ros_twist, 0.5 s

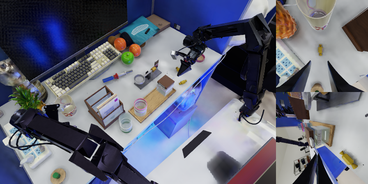R 337 -153 88, -10 84 -53, 8 -52 -85, 0. L 429 456 80, 29 -18 -94, -51 -86 1, 42. Camera 18 368 766, 44 -35 -83, -62 -78 0

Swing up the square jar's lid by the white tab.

right_twist: {linear: {x: 0.019, y: 0.008, z: -0.022}, angular: {x: 0.06, y: 0.03, z: -0.03}}
right_gripper: {position: 0.000}
left_twist: {linear: {x: 0.000, y: 0.000, z: 0.000}, angular: {x: 0.00, y: 0.00, z: 0.00}}
left_gripper: {position: 0.042}
